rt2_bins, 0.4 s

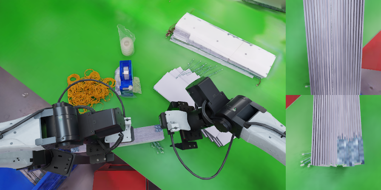R 185 -18 127, -26 56 -79, 92 38 -3, 98. L 115 169 130, 7 -19 -98, -93 -36 0, 98. Camera 69 47 734, 33 8 -94, 23 -97 0

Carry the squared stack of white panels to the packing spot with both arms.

0 119 145 110 145 134 128 6 127 125 109 129 128 129 5
